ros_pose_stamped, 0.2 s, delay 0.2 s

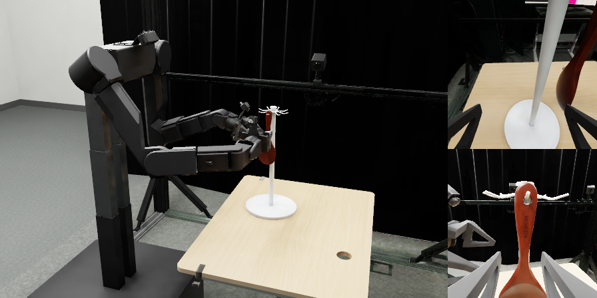R 499 124 340, 18 97 14, 98 -18 0, 46. L 443 221 293, 94 -3 -35, -3 -100 0, 99. Camera 880 -1410 849, -31 89 -34, 94 33 0
right_pose: {position: {x: 0.4986, y: 0.1244, z: 0.3402}, orientation: {x: -0.503, y: -0.419, z: -0.581, w: 0.483}}
right_gripper: {position: 0.0464}
left_pose: {position: {x: 0.4429, y: 0.2208, z: 0.2933}, orientation: {x: 0.821, y: -0.014, z: 0.571, w: 0.010}}
left_gripper: {position: 0.0990}

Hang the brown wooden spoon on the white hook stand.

right_pose: {position: {x: 0.4849, y: 0.0599, z: 0.3366}, orientation: {x: -0.504, y: -0.416, z: -0.586, w: 0.479}}
right_gripper: {position: 0.0700}
left_gripper: {position: 0.0988}
